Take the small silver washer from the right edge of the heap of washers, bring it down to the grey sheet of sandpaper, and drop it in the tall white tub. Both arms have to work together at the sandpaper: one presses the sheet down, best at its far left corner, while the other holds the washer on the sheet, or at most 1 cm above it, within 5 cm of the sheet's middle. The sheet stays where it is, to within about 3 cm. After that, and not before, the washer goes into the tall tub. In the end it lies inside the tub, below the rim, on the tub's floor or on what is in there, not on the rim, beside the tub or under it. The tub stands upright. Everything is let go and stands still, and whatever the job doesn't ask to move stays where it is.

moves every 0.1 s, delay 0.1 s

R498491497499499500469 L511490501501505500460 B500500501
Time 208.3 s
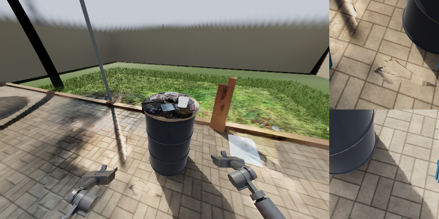C532 R597673367503569572600499497074e600632249 L407688352500568573600498502075e403635232 E500532

R496478496499499500470 L522479502503511499460
R495470493499499500493 L532470503504512499460
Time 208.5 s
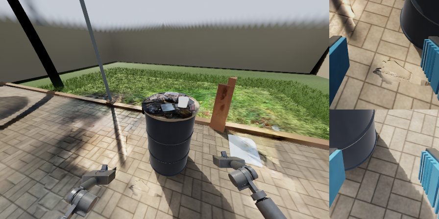C532 R596671365502570571600498498047e601632249 L410685352503567574600498497042e402635232 E500532

R494465492e522494507 L539463503503512499466
R493460490499500501500e527491511 L543460503503512499485
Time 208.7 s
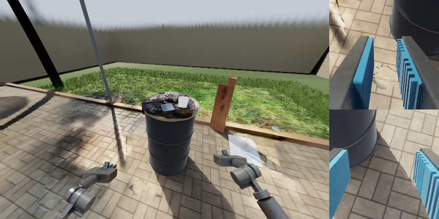C532 R595665363502571570600499499043e603631250 L418678353511565575599497488008e399634233 E500532

R495457488 L544458504504512499500
R494454489500499500500 L545458503503512499500
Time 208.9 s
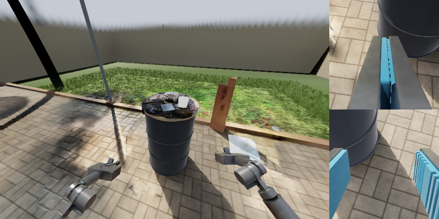C532 R594657361502572569600498499043e608629252 L427669354517563575598497480000e398634235 E500532

R492456489499498500500e514488522 L544458503503512500500
R492455489e517484527 L545458504504512499500
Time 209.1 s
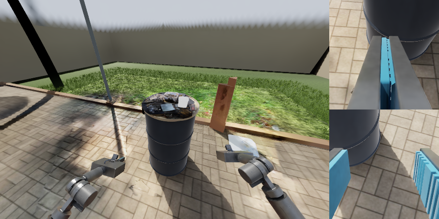C532 R592647358500573568600499501043e609628256 L436660355524562575596497472000e399634240 E500532

R494454489499499500500 L545458504504512499500
R493454489 L544458503503513499500
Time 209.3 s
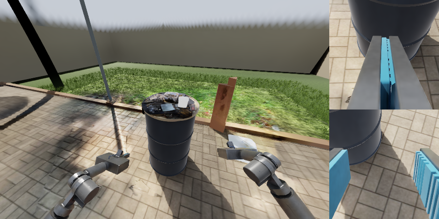C532 R591638355500574567600498502043e612624261 L446651356531559574593497464000e399633246 E500532

R492455489500499501500 L544458503503513499500
R492455489499499501500e498477535 L544457503504512499500
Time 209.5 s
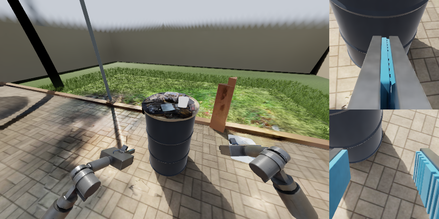C532 R589629352500575566600498502043e611621268 L455642357539557572589497455000e401632253 E500532

R492455489e496473538 L544457503504512499500
R493459490500499500500 L542459503504512500500
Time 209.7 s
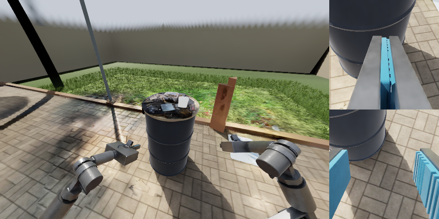C532 R587620349499576565600499503043e610616275 L465632358546555570585497447000e403629261 E500532

R493464491499498500500 L539462502504512500500
R495471493 L531470501503512499500e498483528
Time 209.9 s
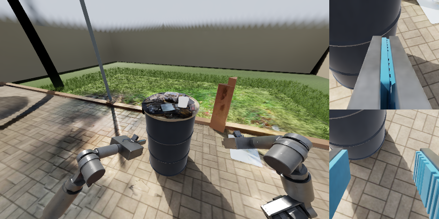C532 R586612347498577564600499504043e608611282 L474623359552552568580498440000e405626269 E500532

R495477495500499501500 L524477501503512499500e492484523
R497487498 L512489500503507500500
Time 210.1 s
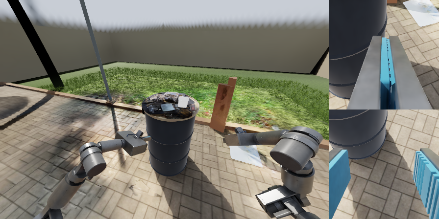C532 R585607345498577564600499505043e606607287 L481617359559550563574498433000e406622274 E500532

R499494501 L503497499
R499497501
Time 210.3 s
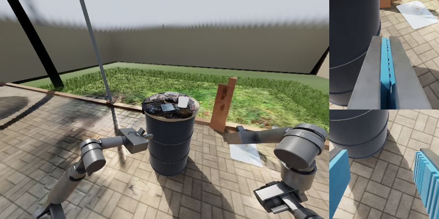C532 R585604345497577564600499506043e605605288 L483614359561549562572499430000e405621277 E500532

R499497501
R500498500
R499498500
R499497501
R500497501
R500498501
R499498501
R499497501
R500497501
R500498500
R499498500 B504502500
R499497501 B509503499
R500497501 B513505499
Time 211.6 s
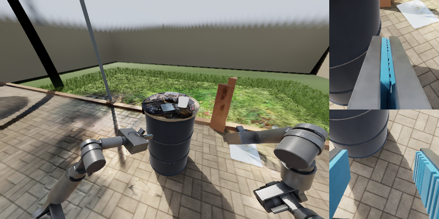C532 R585605345497577564600499506043e605605289 L483615359561549562571499430000e405621277 E500532

R500498501 B516506499
R499498501 B517507499
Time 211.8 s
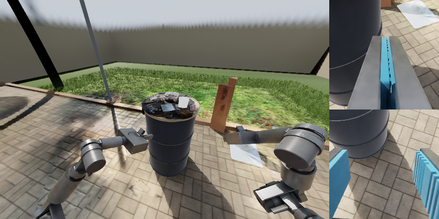C532 R585605345497577564600499506043e605605288 L483615359561549562571499430000e405621276 E500532

R499497501 B517507499
R500497501 B517507499
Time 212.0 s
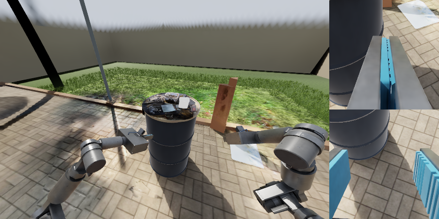C532 R585605345497577564600499506043e605605288 L483615359561549562571499430000e405621276 E500532

R500498501 B517507498
R499498501 B517507498
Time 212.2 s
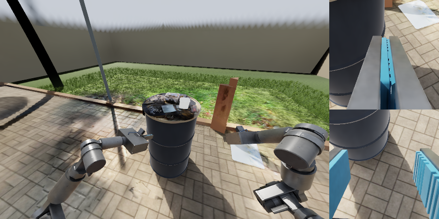C532 R585605345497577564600499506043e605605288 L483615359561549562571499430000e405621276 E500532

R499497500 B517507498
R500497500 B517507499
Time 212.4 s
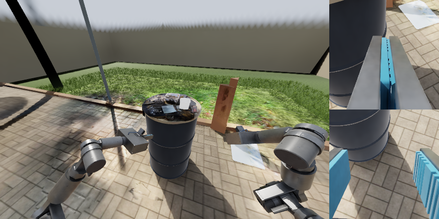C532 R585605345497577564600499506043e605605288 L483615359561549562571499430000e405621276 E500532

R500498501 B517507499
R499498501 B517507498
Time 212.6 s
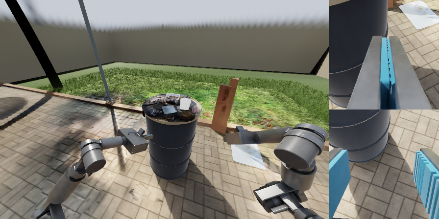C532 R585605345497577564600499506043e605605288 L483615359561549562571499430000e405621276 E500532

R499497501 B517507498
R500497501 B517507498
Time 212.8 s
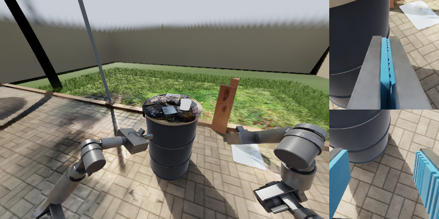C532 R585605345497577564600499506043e605605288 L483615359561549562571499430000e405621276 E500532

R500497501 B517506498
R499498501 B517506499
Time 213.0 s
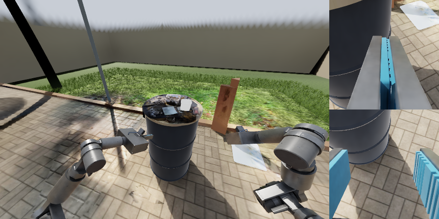C532 R585605345497577564600499506043e605605288 L483615359561549562571499430000e405621276 E500532

R499498501 B517506499
R500497501 B517507498
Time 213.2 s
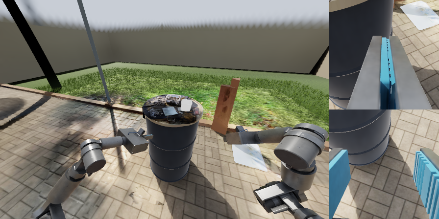C532 R585605345497577564600499506043e605605288 L483615359561549562571499430000e405621276 E500532

R500497501 B517507498
R499498500 B517507498
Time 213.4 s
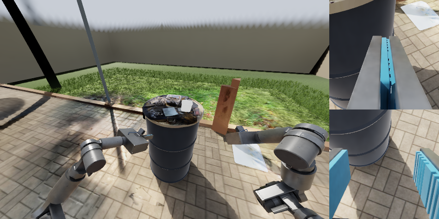C532 R585605345497577564600499506043e605605288 L483615359561549562571499430000e405621276 E500532

R499498500 B517507498
R499497501 B517507498
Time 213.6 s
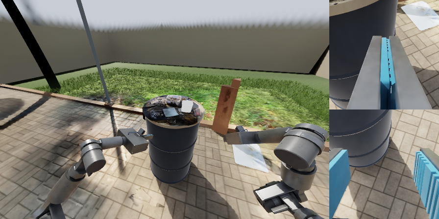C532 R585605345497577564600499506043e605605288 L483615359561549562571499430000e405621276 E500532

R500497501 B517507499
R500498501 B517507499
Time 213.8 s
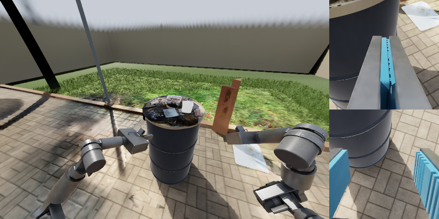C532 R585605345497577564600499506043e605605288 L483615359561549562571499430000e405621276 E500532

R499498501 B517507498
R500497501 B517507498
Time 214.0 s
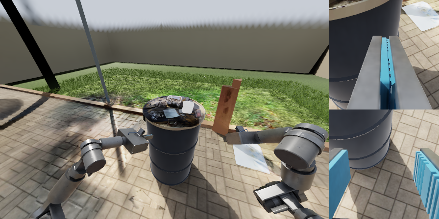C532 R585605345497577564600499506043e605605288 L483615359561549562571499430000e405621276 E500532

R500497501 B516507498
R499498501 B516507499
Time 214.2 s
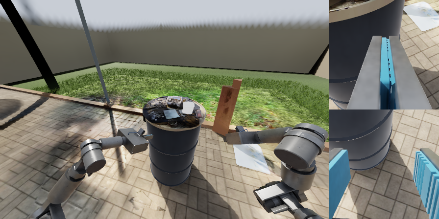C532 R585605345497577564600499506043e605605288 L483615359561549562571499430000e405621276 E500532

R499498501 B516507499
R499497500 B517507498
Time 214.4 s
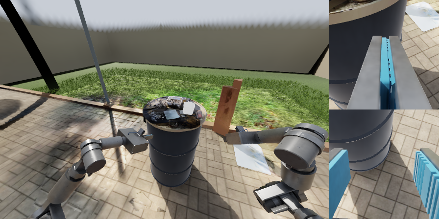C532 R584605345497577564600499506043e605605288 L483615359561549562571499430000e405621277 E500532

R500497500 B517507498
R500497501 B517507498
